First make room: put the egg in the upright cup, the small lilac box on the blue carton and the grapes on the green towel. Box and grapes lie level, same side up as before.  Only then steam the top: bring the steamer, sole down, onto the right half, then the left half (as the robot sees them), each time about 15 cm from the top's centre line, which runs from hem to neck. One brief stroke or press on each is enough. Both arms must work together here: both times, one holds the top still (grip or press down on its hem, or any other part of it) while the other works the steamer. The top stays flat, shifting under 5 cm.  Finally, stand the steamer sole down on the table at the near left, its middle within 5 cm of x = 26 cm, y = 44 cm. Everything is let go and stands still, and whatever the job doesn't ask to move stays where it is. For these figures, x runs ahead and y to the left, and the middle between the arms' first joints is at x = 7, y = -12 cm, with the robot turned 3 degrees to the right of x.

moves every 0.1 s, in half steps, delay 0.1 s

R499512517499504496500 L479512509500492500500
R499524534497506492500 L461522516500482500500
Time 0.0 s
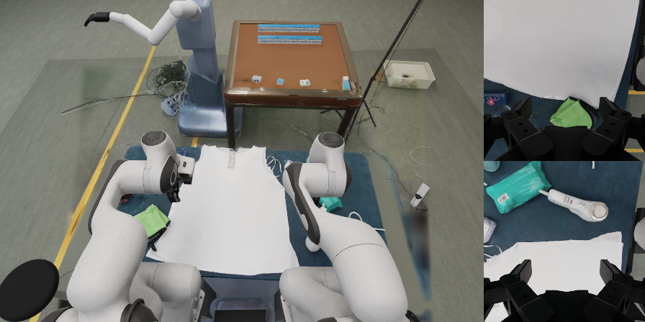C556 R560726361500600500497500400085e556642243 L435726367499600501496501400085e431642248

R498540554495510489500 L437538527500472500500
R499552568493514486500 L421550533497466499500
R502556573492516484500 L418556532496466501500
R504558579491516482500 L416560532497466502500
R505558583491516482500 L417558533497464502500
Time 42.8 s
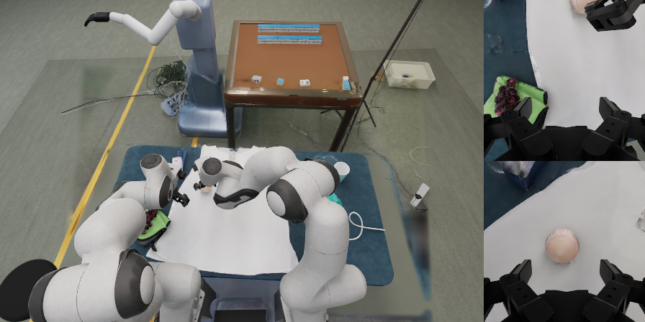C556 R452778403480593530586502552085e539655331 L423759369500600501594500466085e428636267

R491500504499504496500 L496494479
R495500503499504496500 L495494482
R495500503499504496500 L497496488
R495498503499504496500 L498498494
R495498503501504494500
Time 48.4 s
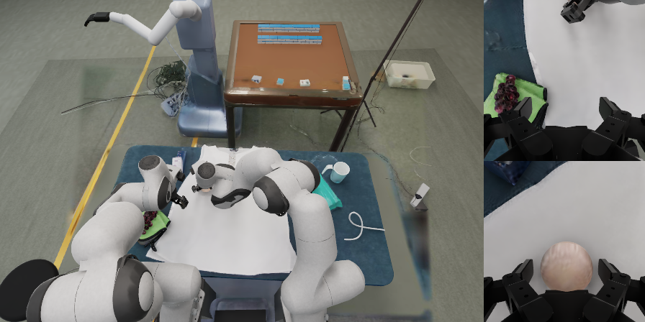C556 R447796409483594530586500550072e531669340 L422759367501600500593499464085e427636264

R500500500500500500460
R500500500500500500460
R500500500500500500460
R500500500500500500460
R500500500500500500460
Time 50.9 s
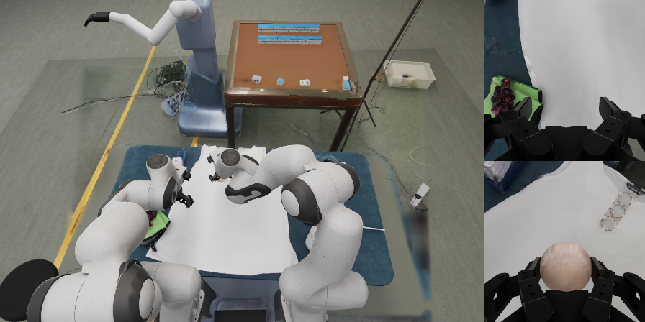C556 R472771409479593531585502553058e550649325 L430757367499600501593501464085e428637262

R593484470499494496490 L576478469
R597486469499492496490 L578482470
R598486467499492496490 L580484469
R606486468499492496490 L592486468
R594490469501492494490 L577488471
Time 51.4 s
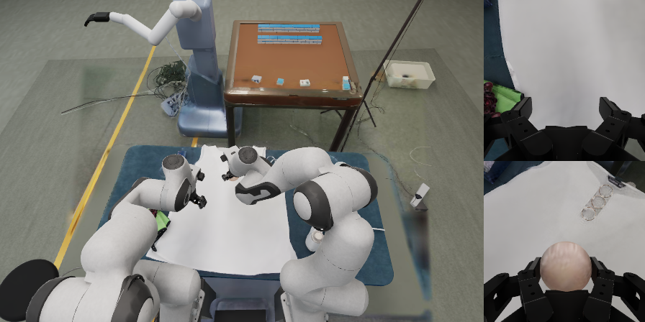C556 R485768409477593530584502555058e557645320 L443754365499600501593501463085e428637259

R597492469501492494490 L579490472
R601496467501492494490 L581492473
R608496467501492494490 L591492474
R594500469501492494490 L578492480
R596502468500492493490 L581494485
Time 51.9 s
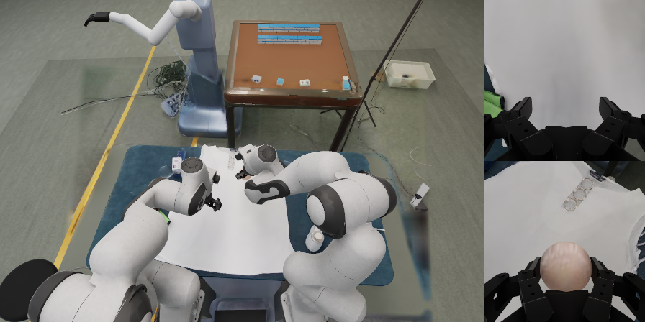C556 R502765409475592531582503557058e564642313 L460754361499600502593501463085e428637259

R596504468500492493490 L585496487
R603506468500492493490 L596500489
R589510468498494494490 L581502492
R591512467498494494490 L587506493
R589514465497492495490 L590508495
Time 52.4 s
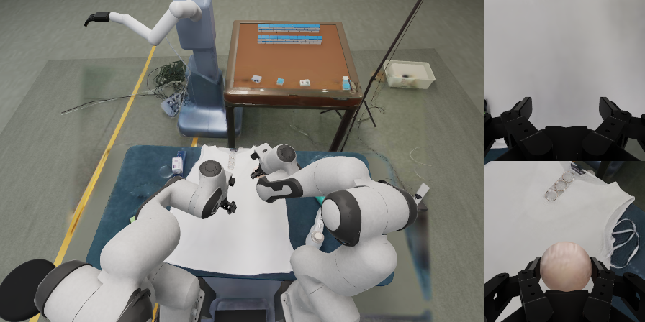C556 R518763409476591533581501558058e572640307 L474754358499600502593502463085e429637262

R594514464495490496490 L600508496
R578516465494490499490 L584506497
R578516465494490499490 L587508498
R577516464494488499490 L592510497
R585516461494486499490 L600510496
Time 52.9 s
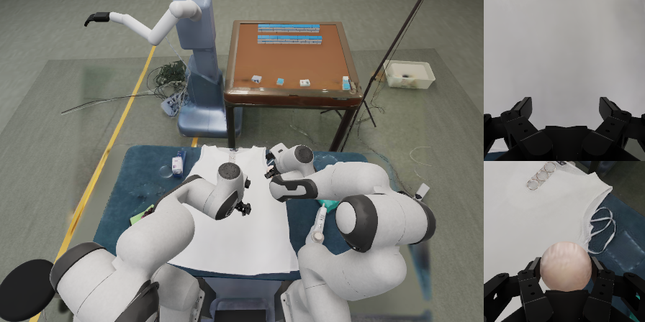C556 R534762408477591534581499559058e580641302 L489756357499600502593502463085e433635269

R568516462493488500490 L586508496
R571516463493488500490 L589510497495498496500
R571514463494486502490 L592512497495498496500
R578514463493486500490 L599512497
R563512465494486502490 L584510500
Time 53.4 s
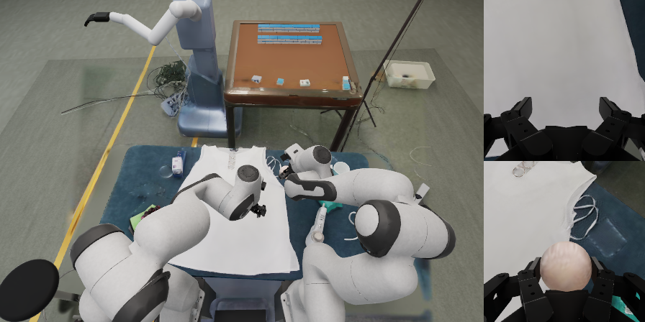C556 R550763407476591534580498560058e590643296 L505757355500600502593501463085e438634276

R565510467494486502490 L587512500
R568508469496486501490 L588512502
R578508470496486501490 L594514505
R566508473496488501490 L580512505
R569508474494488502490 L583512505
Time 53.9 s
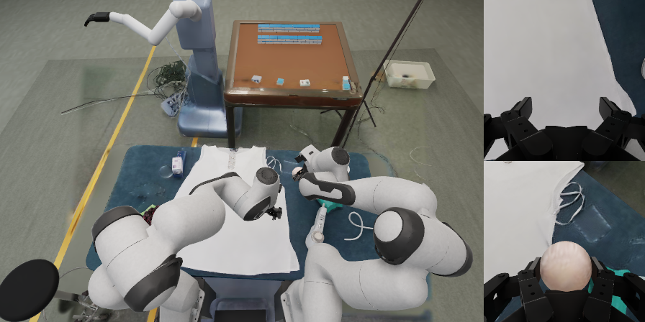C556 R565763405475591534578498562058e598646290 L521759352501600501593500464085e444635286

R572510474494488502490 L586514508
R581510473496486501490 L595514507
R567508475496486501490 L581512507
R569508474497486502490 L585514506
R569508474497486502490 L586514508
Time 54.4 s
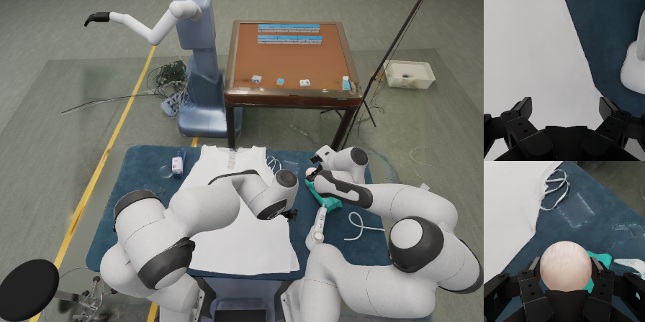C556 R580763404475591533577498563058e605650284 L535761351501600501593499464085e450637296

R577508475497486502490 L595514507
R563508475497486502490 L581512507
R564508477497486502490 L583514505
R567506478497486502490 L584514507496500505500
R577506478497486502490 L589514508497500507500
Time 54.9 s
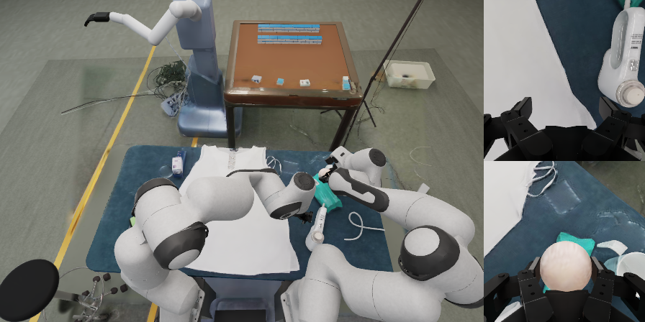C556 R595763403474591533576498565058e611655279 L551763349503600501593498464085e457641305

R562506478497486502490 L576512510497498507500
R561504479498486504490 L575514513499498506500
R554504481498486504490 L568514515499498506500
R550504481498486504490 L563514519500500507500
R546504482498486504490 L555512519500500507500
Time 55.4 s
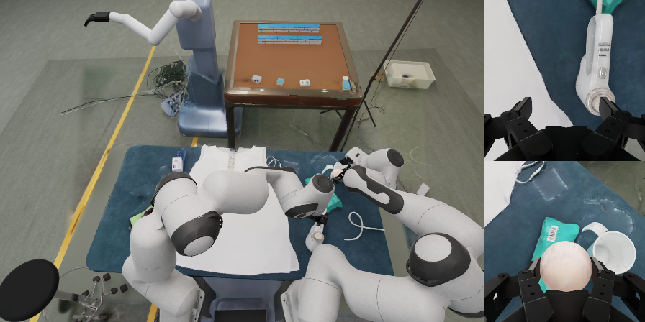C556 R609763402473591532575499566058e615659276 L566765347503600500593497464085e464647313

R534504482498486504490 L545510518500500507500
R524502482498488501490 L537508519502500506500
R516502485498488501490 L529508522502500506500
R512502482498488501490 L522506522502500506500
R510502482497488502490 L517504522502498506500
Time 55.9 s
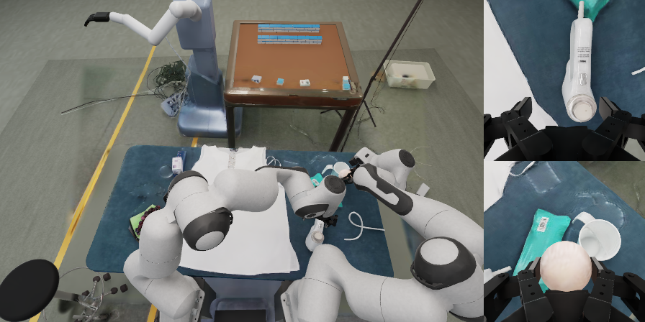C556 R616764402472590532574499567058e618662275 L574766347503600499593497464085e469651316

R510502482497488502490 L516504521502498506500
R510502482497488502490 L514504522502500506500
R508502483498488501490 L513504520502500506500
R502502484498488501490 L509502521503500505500
R496502483498488501490 L503502522504500507500
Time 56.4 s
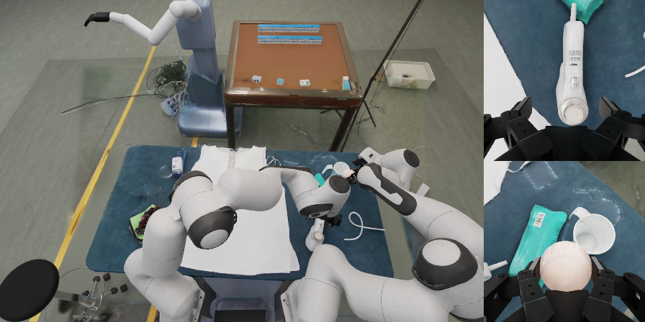C556 R620764402472590532574499568058e619663274 L577767346503600498593497464085e472653317

R492502484497490502490 L497502521504500507500
R490502485497490502490 L495500522503500508500
R490502485497490502490 L494500520502500506500
R490502485498490501490 L494500520502500506500
R490502485498490501490 L494500520503500505500
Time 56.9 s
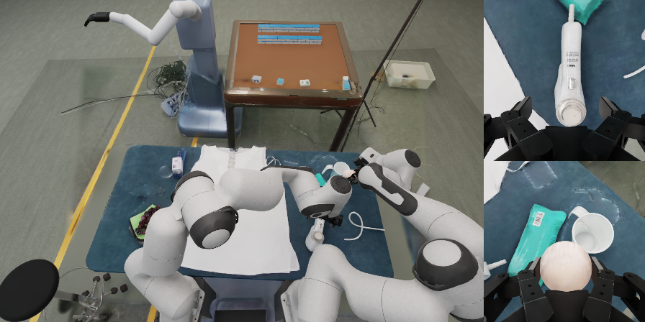C556 R620764402472590532573499568058e619663274 L578767347503600499593497464085e472653318

R489502483498490501490 L494500520503500505500
R489502483498490501490 L494500520503500505500
R489502483498490501490 L494500520503500505500
R489502483498490501490 L494500520503500505500
R489502483498490501490 L495500518
R490500485498492501490 L496500512
R491498489498494501490 L499500506
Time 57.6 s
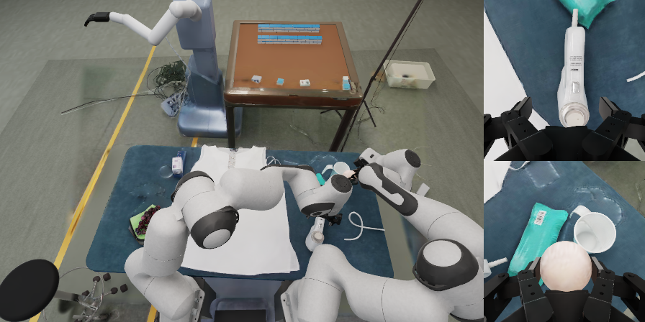C556 R620764401471591531572499570058e619663274 L577767349501600500593499464085e473654318

R491496494
R491496497
R492496496
R492496496
R492496496
R492496496
R492496496
R493496497
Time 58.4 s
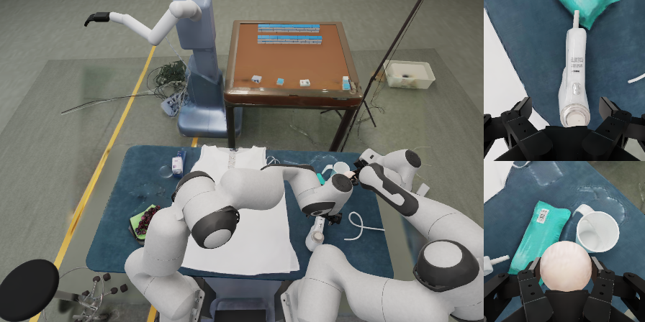C556 R620764400470591530571500571058e620663274 L577767349500600500593500464085e473654318

R493498497
R496500498
R496500498
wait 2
R497502524 L513504494
R497504550 L528508488
R497506579 L528526488
R502510604 L526544492
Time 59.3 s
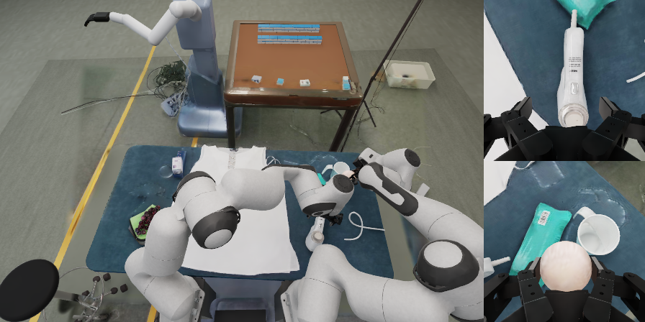C556 R618764403470591530569499572058e620664276 L579767348500600500593500463085e474655318

R503512610 L518554495
R507510587 L513544501
R507520569497506502490 L512542504
R512528554497506502490 L513538506
R513534549497506502490 L513536506
